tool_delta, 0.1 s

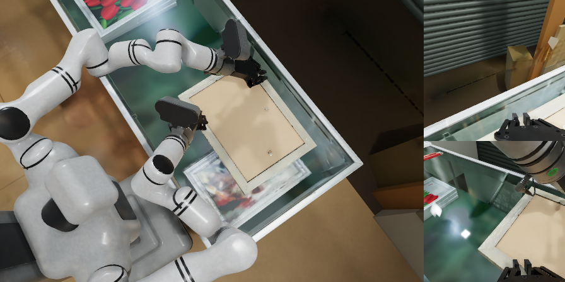R -43 867 282, 21 75 63, 95 0 -32, 14. L 149 863 398, 74 66 11, 15 0 -99, 14. Camera 919, 0 97 23, 100 0 0

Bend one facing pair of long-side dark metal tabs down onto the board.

R495500507500499500486 L491498507500500500486
